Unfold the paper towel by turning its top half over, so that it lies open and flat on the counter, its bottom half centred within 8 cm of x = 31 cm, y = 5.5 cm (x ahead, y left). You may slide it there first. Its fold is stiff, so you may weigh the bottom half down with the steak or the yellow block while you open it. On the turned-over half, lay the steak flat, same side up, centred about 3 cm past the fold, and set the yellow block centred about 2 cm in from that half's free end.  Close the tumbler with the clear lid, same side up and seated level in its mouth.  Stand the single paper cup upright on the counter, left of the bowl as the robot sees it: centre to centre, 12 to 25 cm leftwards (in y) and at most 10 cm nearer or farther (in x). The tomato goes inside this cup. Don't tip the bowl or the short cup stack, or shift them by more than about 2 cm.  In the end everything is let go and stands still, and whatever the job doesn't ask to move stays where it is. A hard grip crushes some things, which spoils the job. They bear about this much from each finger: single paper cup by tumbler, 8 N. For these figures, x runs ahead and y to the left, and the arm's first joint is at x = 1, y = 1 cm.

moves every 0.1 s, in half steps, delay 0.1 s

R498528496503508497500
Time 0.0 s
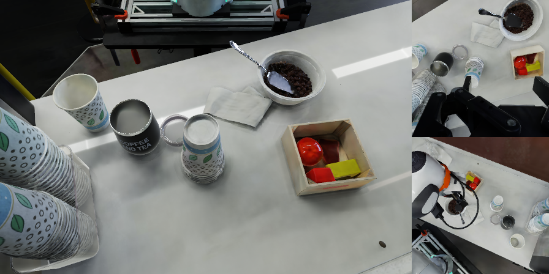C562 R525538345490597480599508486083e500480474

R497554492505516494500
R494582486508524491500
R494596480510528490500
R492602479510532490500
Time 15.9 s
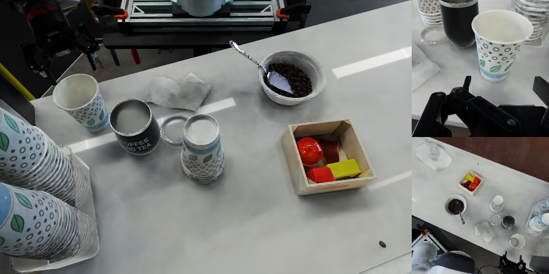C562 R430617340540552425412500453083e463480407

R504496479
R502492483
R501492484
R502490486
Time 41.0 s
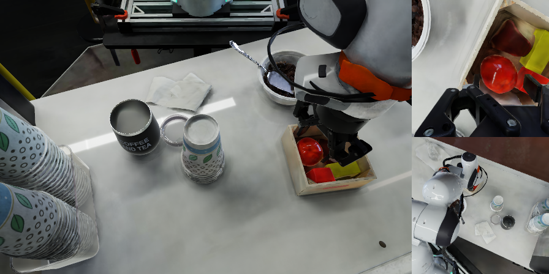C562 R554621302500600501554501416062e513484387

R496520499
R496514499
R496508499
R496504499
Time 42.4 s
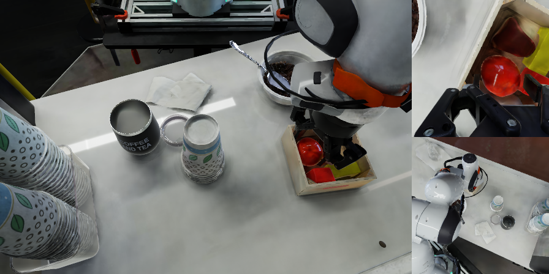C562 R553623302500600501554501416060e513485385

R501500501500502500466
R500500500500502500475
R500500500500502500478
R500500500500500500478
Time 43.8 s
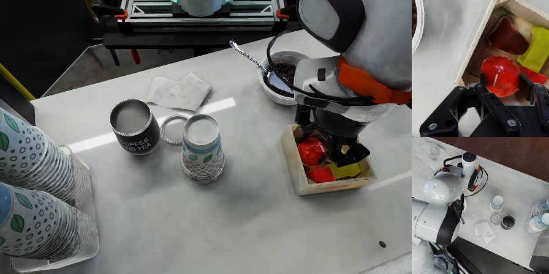C562 R553618300500600499554499416047e513483388

R508380527
R537388554
R560398576
R572418590
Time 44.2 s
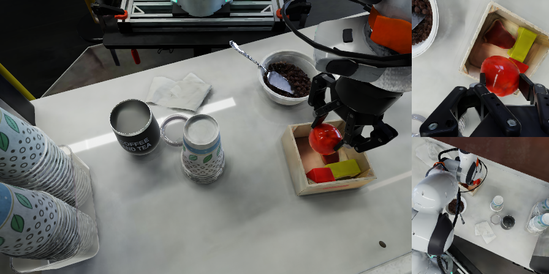C562 R557602302499600498554499416047e511478396

R571434594
R559446592
R554454589
R552456588
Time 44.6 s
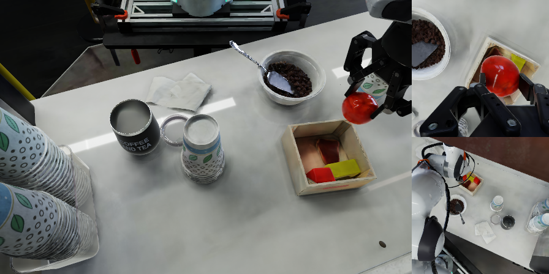C562 R568594311499600498554499416047e512475403

R552458588
R554460589
R556464589
R555468588
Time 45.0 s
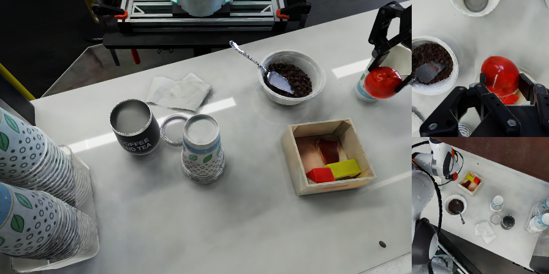C562 R580589322500600498554499416047e513473408

R556474589
R555478588
R555480588
R551484583
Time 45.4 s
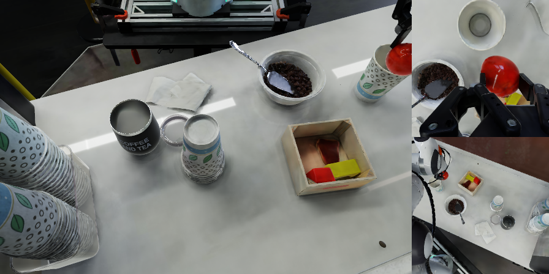C562 R590586333500600498554499416046e514472412

R543486577
R534488565
R526490554
R514490543
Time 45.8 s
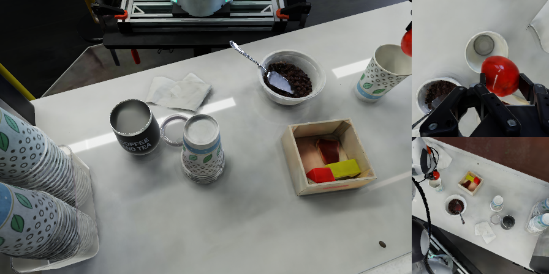C562 R599586341500600499554499416046e515472413

R505500532
R496506524
R495512520
R495516517
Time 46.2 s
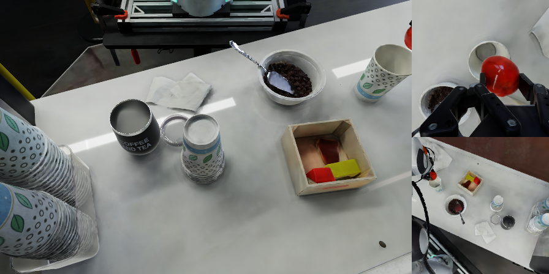C562 R600586343500600499554499416046e515472414

R496520516
R500522514
R502520513
R502514510
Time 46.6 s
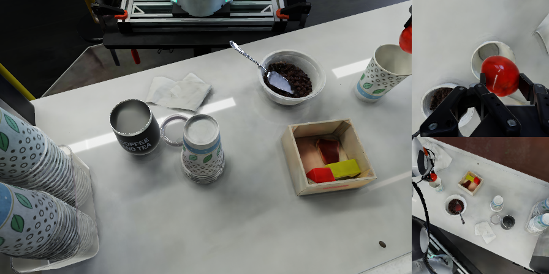C562 R599589344499600500554500416046e516472413

R502508510
R500504508
R500502508
R500502508
R499502507
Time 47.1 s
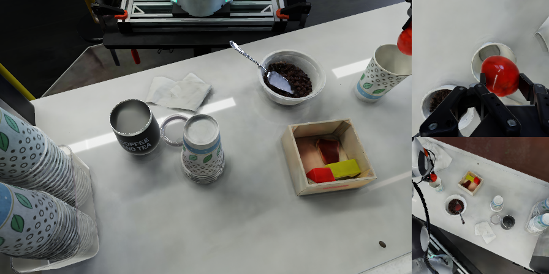C562 R600590345499600500554501416046e516473413

R499500504
hold
R496498499
R496498499
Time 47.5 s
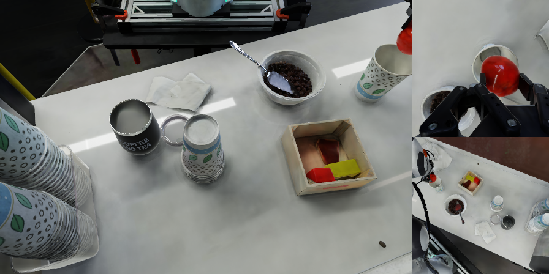C562 R600590346499600500554501416046e516473413

R497498500
hold
hold
hold
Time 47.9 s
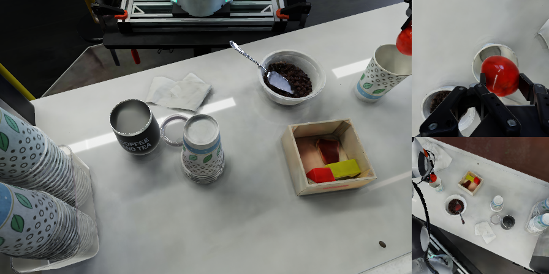C562 R600590345500600500554501416046e516473413

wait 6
R497518497
R494536495
R494552495
R497558494
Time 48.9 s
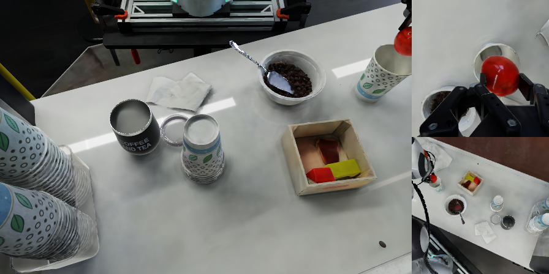C562 R599593346500600500553500415046e516473413

R501550493
R505544491
R505538489
R505534489
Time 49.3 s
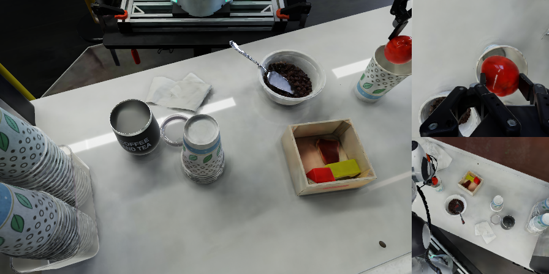C562 R598598347501600501553501415046e517474411

R502532489
R502530489
R501530487
R501530487
